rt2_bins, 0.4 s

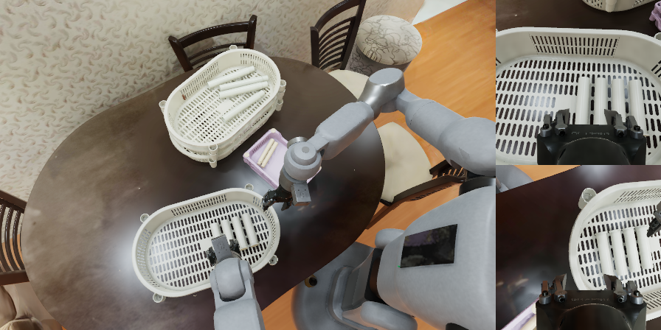R 396 -90 130, 13 21 -97, 86 45 22, 61. L 520 71 92, 33 -36 -87, -74 -67 -1, 59. Camera 368 218 1107, 15 -40 -90, -93 -36 0

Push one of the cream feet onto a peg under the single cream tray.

0 114 131 123 106 113 153 147 129 125 126 134 139 116 147
